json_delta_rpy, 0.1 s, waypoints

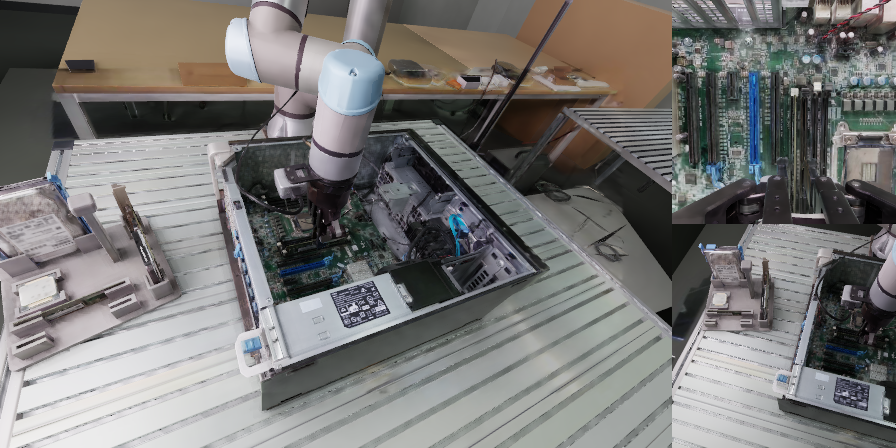R 409 -79 62, 0 0 -100, -100 0 0, 18. Camera 727 -264 500, -57 38 -73, 39 91 18

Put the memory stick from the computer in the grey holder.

{"arm": {"position": {"x": 0.0, "y": 0.0, "z": -7.0}, "rotation": {"roll": 0.0, "pitch": 0.0, "yaw": -0.6}}}
